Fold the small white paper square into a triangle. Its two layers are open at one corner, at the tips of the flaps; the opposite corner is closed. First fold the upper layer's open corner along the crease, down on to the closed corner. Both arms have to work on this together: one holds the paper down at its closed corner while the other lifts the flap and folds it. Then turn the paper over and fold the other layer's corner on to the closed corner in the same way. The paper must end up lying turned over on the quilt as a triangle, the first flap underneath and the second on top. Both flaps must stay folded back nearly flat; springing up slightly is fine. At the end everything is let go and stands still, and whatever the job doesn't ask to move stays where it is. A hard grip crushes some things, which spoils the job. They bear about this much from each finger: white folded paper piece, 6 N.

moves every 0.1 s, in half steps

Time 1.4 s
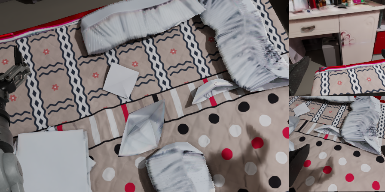C566 R573698337450557565579500561101e620662199 L416699366478525594597499523100e461695210

R477504512500488500460 L512506502495512503460
R455510521501478503460 L527512502492524504460
R440514531501474503460e567510580 L529516503490526505460
R435518532499476502460e565510586 L532520504490524505460e430478488
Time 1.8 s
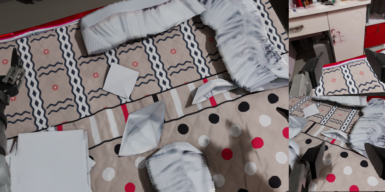C566 R564700342441556558570500572055e627664209 L421701367492529595600502508055e454693209

R453514521500482500460 L526512504492518504460e442480492
R453514521499486502460 L527516502492518504460
R443518526499482502467 L536518505492520504467
R443514528501482503480e531510579 L529518503492518504480
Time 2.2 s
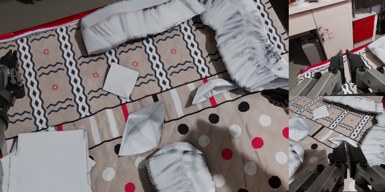C566 R553702346433555550560500580003e634667223 L427704367503534594600505495003e445690208

R445518527501482503494e531506579 L530518503492518504494
R440522525500482500500 L532522504492518504500
R439520527499482502500 L534522505492518504500
R437520526499482502500 L534524507492518504500e465482512
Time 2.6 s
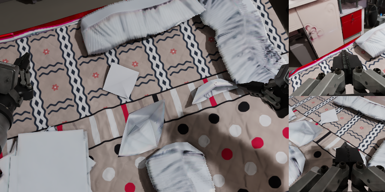C566 R541706351427555541550501587000e638669239 L434708368514539591598506482000e440687210

R438524529499482502500 L534524507492520504500e464480516
R439522527502482501500e504506587 L534524505492520504500
R439524527502482501500e499504588 L534524507492520504500
R438528524500480500500 L536528507492520504500
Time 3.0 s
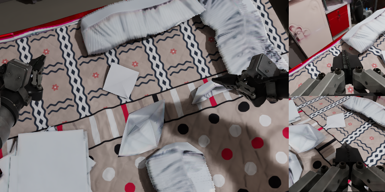C566 R529710356422554532538501593000e637672256 L442713368526544586594507467000e434684214

R443526522499482502500 L531526508494518505500
R444526524499482502500 L534528507492518504500
R440530523499480502500 L536530507492522506500
R449526522502484501500 L527526507492518504500
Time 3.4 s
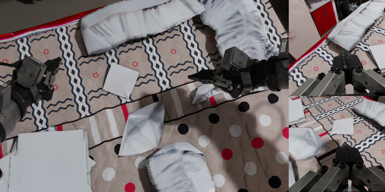C566 R518714359418553522526501597000e632675269 L449717369536548580589508455000e431682219

R450530520502482501500 L527530508492518504500
R443534515499478502500 L535534509492522506500
R459526516499486502500 L527524508492518504500
R460530514500484500500 L527526508492518504500
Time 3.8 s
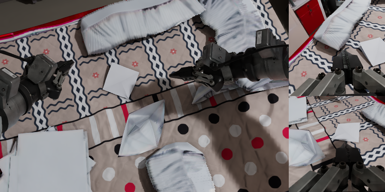C566 R507720362415552510512501599000e623678281 L455723370546554571581507442000e429679228

R451538510500476500500 L532534510492524506500
R446540512499474502500 L540540513490528505500
R455542511499474502500 L534538513488528505500
R476528509500486500500 L514524509492516504500
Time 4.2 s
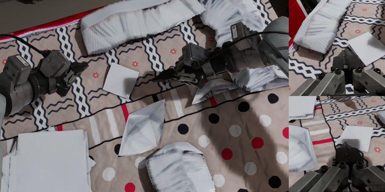C566 R498727363414551496495500600000e613679292 L462730372555559559570506429000e428675238

R479526508500486500500 L512522510492516504500
R477528501502482501500 L517526505492520504500
R479524502500486500500 L516520509494516505500
R487522502500486500500 L508518507494514505500
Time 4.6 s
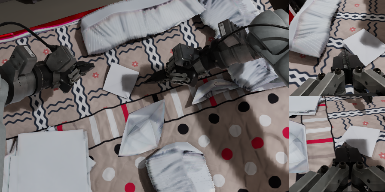C566 R494732363415550486483500599000e604678299 L465734373561563548560504420000e429671248

R487520500500484500500 L509518505492516504500
R487518502500486500500 L510514507493514502500
R491514501500490500500 L506512506495510503500
R494514500500490500500 L503514503495510503500
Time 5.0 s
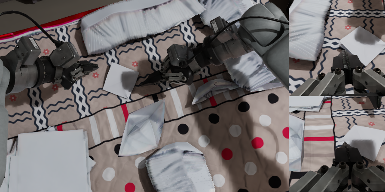C566 R492735363416550478474499597000e598677305 L467737374564566540552502415000e431667256

R492514498499488502500e480480531 L506512502495514503500
R492512499499488502500e478478535 L505510504494514505500
R496516501501488498500 L503510505494512505500
R496510501501492498500 L501508504495508503500
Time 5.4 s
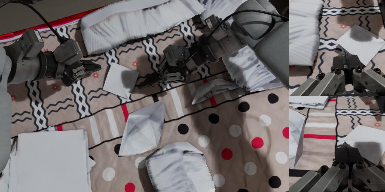C566 R490737362418549471466499594000e593674310 L469738374566568532544500410000e434663264

R497504501 L499506502e498480518
Le492488504
L494504498
L496500501
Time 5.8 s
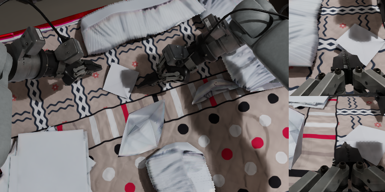C566 R490737362418549470465499594000e592674311 L469739374566569531543499410000e434661266

hold
hold
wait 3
R494502498 L500504500
R490504497 L501506503
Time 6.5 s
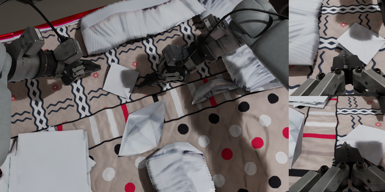C566 R490737362418550470465499594000e592674311 L468739374566569531543499410000e434661266

R487504496 L503508503
R489504496 L507506504
R488504498 L505508504
R488506498e501490511 L505510504
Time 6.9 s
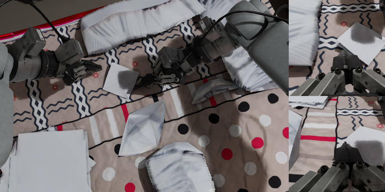C566 R487738361418549470465499594000e591674311 L469741375566569531543499410000e435661267

R486506498e503488511 L505510504
R497506497 L503506503
R495504496 L505506504
R492504499 L505510504e501490511
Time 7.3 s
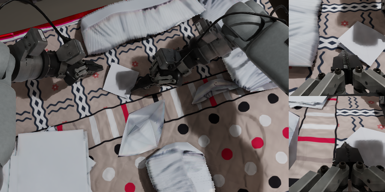C566 R486739361418550470465499594000e591673312 L470742376566568531543499410000e436660269

R490504497 L507510504e501488511
R490506497 L502514501
R492506498 L505512504
R492506498e499490510 L505510504
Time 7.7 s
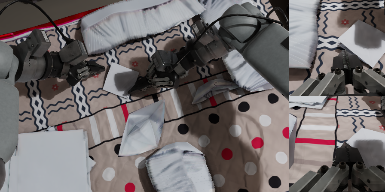C566 R484740360418549470465499594000e589673312 L470744376566569531543499410000e437659271

R494506500e501490511 L505510506
R498508499 L505510506
R498506499 L505510504
R496506499 L504506501
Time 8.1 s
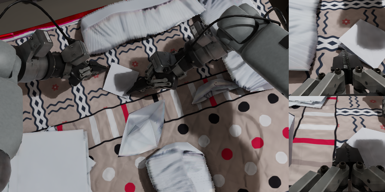C566 R484741360418550470465499594000e589672313 L471745377566569531543499410000e439658273

R496508501
R497506501
R497504501
R500504500
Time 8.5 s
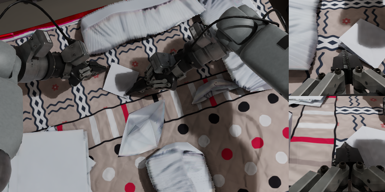C566 R483742360418550470465499594000e588672314 L471746377566569531543499410000e440658273

R498504499
R498504499e501490509
R498504499e501490509
R504506501
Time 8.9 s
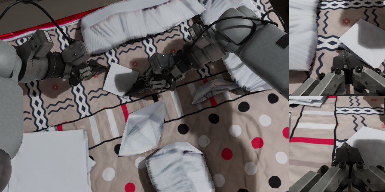C566 R483743360418549470465499594000e588671315 L471746377566569531543499410000e440658273

R500500500
R500500500
hold
hold
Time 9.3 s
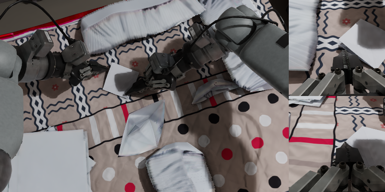C566 R483743360418549470465498594000e588671315 L471746377566569531543499410000e440658273

hold
L515500507
R500502500 L529500514
L528494505
L512490495
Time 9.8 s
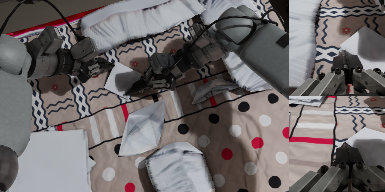C566 R483743360418550470465499594000e588671315 L476745378566569531543499410000e440659272

L505482483
L511472478
L517468472
L523468467
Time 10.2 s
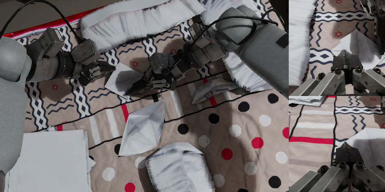C566 R483743360418550470465499594000e588671315 L477740374565570531544499410000e434662265

L525482462
L525490460
Re504490508 L522502465e476510463
Re503490509 L516508469e482506471
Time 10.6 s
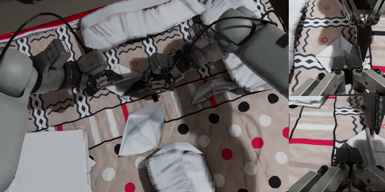C566 R482743360418549470465499594000e589670315 L482739367566569531543499410000e429665257

R504502499 L510514476
L508514482
R506496500 L503508490
R509492499 L497506495
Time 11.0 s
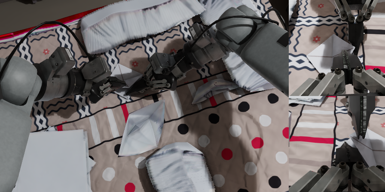C566 R484743360419550470465499594000e590669315 L483741364566569531543499410000e428666254

R520490502 L497506497
R525490506 L497508497
R519488514501506496500 L497514495
R505486518501512492500 L499518496
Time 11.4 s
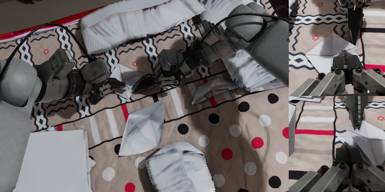C566 R488742363419552473468500595000e595668315 L483742364566569531543499410000e428667254

R496482513501514490500 L501518496
R493482508499514489500 L501516496
R494484506500514487500 L497514495
R494486506500516485500 L497510497
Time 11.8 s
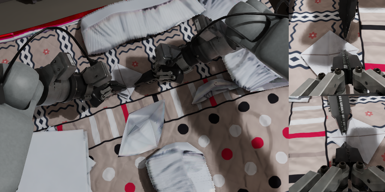C566 R488740366422560483480503598000e601667314 L483745363566569531543499410000e429667254

R492486504500518485500 L499506497
R493488502500518485500 L498504499
R491490501499520483500 L497494497
R491492501500522481500 L493482496
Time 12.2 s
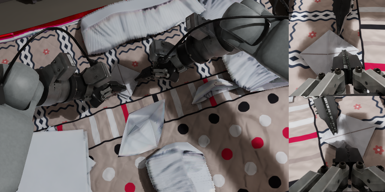C566 R488739369429571495497504600000e606666312 L483744363566569531543499410000e428667253

R489494496500520481540 L469472486
R490496493500520481540 L447466477
R492496493500514487540 L447472481
R488496490501510492540 L448476479
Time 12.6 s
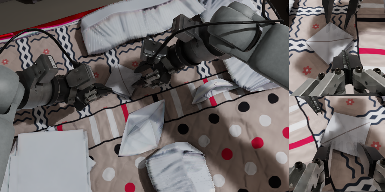C566 R488739370438579504510503599045e606667312 L475740359565569530543499410000e423665249

R492504493499514489540 L445478474
R488502490498514487534e494492511 L427482471
R488498490498508493519e500478521 L452488480
R494500494501506492507 L456488480
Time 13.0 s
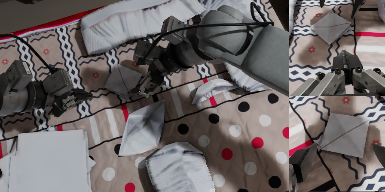C566 R486740370444583509520503598083e605664314 L464737354565569530543499410000e418663244

R500508494501510490500 L452486474
R501508492502506488500 L437488474
R499508489499504489500 L450490480
R501508492501504492500 L463492484
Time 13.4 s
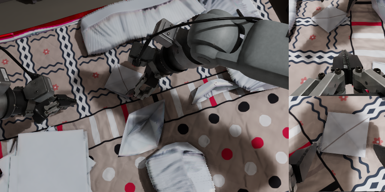C566 R486741369450586513527501596084e605654323 L455735350566569530543499410000e414661240

R502506494500502494500 L467494485
R503508490499502496500 L470494488
R501504496 L475496492
R501506492499502497500e495474517 L479496493
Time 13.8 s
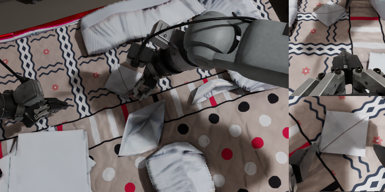C566 R486741369452587514528500596084e604651324 L451734348566569530543499410000e413660238

R501506492e493468521 L481496494
R503504497499500496500 L481494494e487484496
R506504495 L483494495e487484496
R502504494499502497500 L481498494
